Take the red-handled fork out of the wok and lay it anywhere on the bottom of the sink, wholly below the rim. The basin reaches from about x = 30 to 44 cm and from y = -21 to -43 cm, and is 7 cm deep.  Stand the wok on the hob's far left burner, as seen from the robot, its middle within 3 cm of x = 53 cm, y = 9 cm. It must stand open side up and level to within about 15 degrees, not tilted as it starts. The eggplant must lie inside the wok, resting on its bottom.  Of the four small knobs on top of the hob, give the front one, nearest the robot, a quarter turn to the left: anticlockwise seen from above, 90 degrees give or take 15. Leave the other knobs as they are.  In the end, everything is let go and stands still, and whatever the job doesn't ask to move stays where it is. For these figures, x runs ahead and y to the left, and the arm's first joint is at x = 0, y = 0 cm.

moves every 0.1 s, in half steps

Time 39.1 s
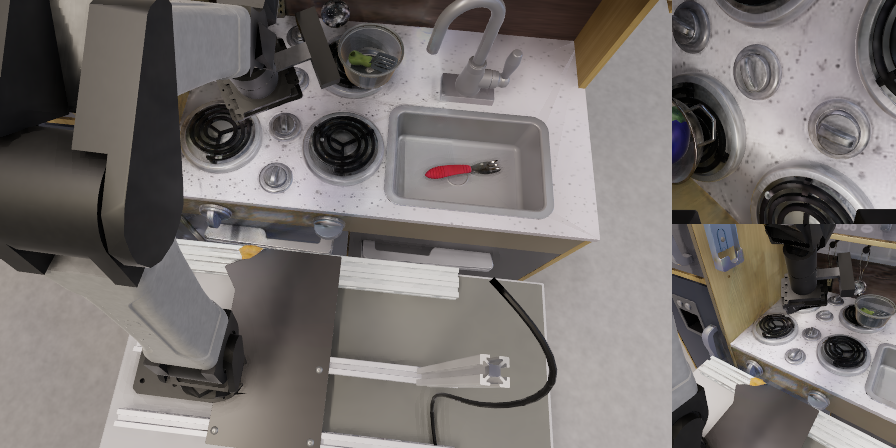C570 R465641355494590542538541417028

R529488460491448485500
R530494457487448485500
R531498455487448485500
R533504456484448486500
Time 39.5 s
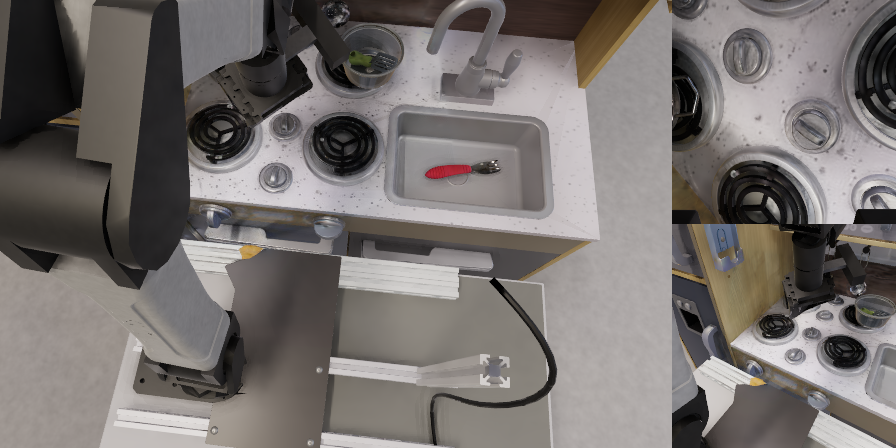C570 R469640348492594532561530427028

R535512452482448486500
R534516454482450486500
R535520456481450485500
R536524459481452485500
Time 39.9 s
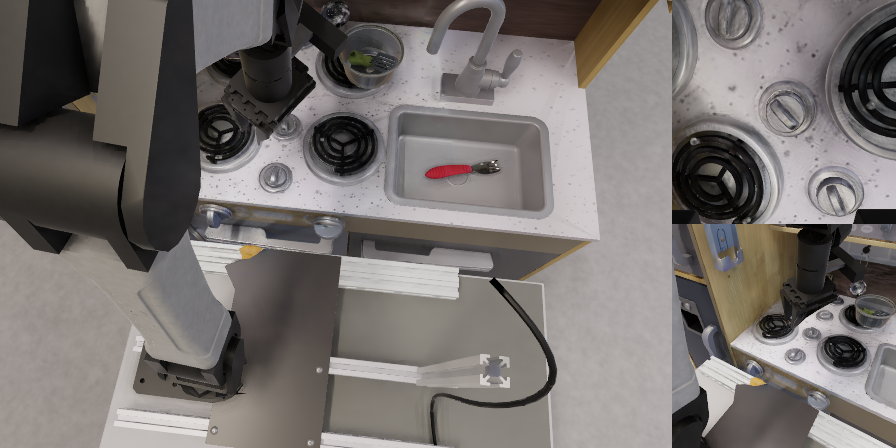C570 R472641341490598518580518442028

R533536464479452482500
R532542468479452482500
R526548472479454482500
R519546476481458483500
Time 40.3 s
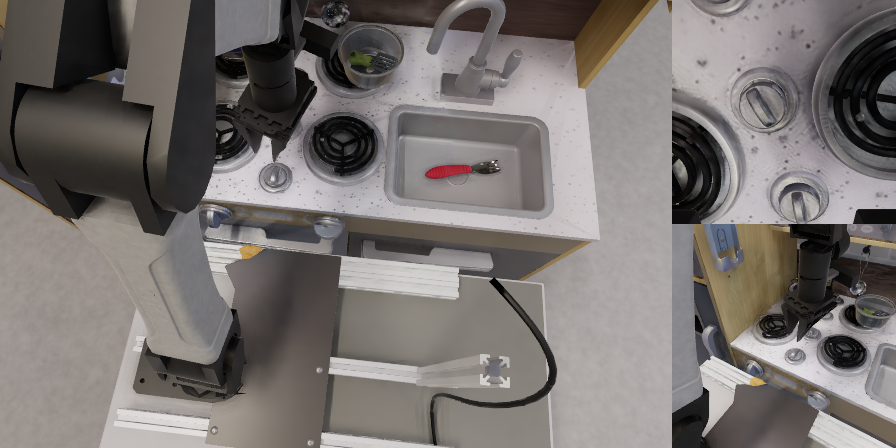C570 R476648336495600506592506461028

R513538480484464486500
R510532487489478491500
R510528491494488495500
R507526494497494497500
